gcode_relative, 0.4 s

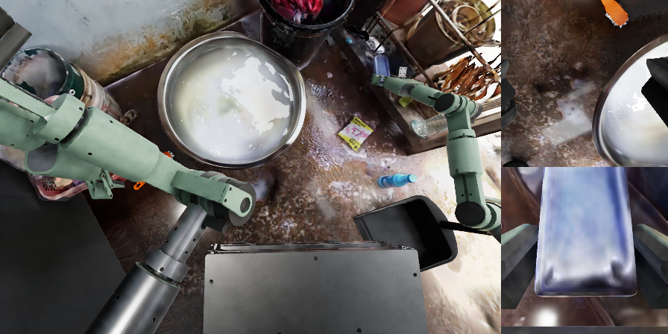R 821 -401 137, 70 -1 -71, 0 -100 0, 53. L 397 452 401, -2 -3 -100, 100 3 -2, 75. Camera 312 200 896, 17 -8 -98, 0 -100 8

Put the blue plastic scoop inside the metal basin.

T1 G91 G1 X-26.8 Y46.1 Z35.5 A8.8 B-6.9 C8.3 S12.2
